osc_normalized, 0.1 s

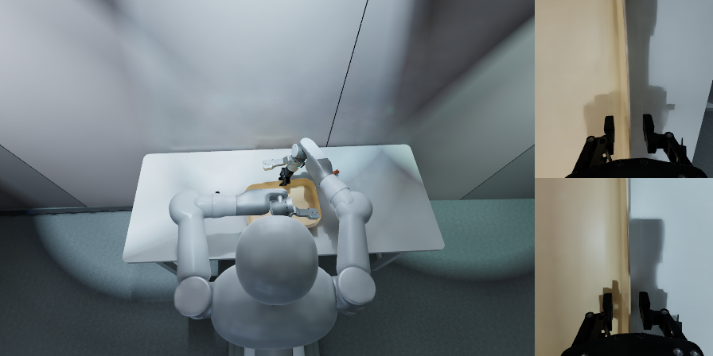R 565 -68 76, -4 34 -94, 99 11 0, 27. L 323 -86 77, 2 -17 -99, -99 -11 0, 28. Camera -94 16 1294, 49 -1 -87, -4 -100 -1

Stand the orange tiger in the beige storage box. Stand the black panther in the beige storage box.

[0.004, -0.007, 0.085, -0.006, -0.003, 0.000, 0.23, -0.001, -0.002, 0.086, 0.000, 0.000, 0.000, 0.21]
